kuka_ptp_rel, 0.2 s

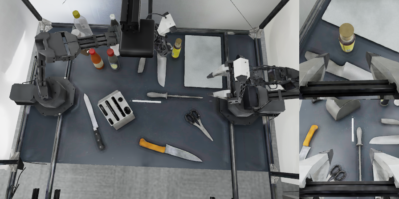R joints 0 -64 50 -2 48 2, 0 -244 298, -1 81 -58, 100 1 0, 62. L joints 24 26 -11 4 34 -3, 248 -89 170, 28 -60 -75, -91 -42 0, 61. Camera -267 -27 1037, 26 1 -96, 5 -100 0

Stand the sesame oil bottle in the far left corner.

L: PTP_REL {A1 -0.04, A2 1.05, A3 -1.14, A4 -0.18, A5 0.12, A6 0.21}
L: GRIP(62.0)
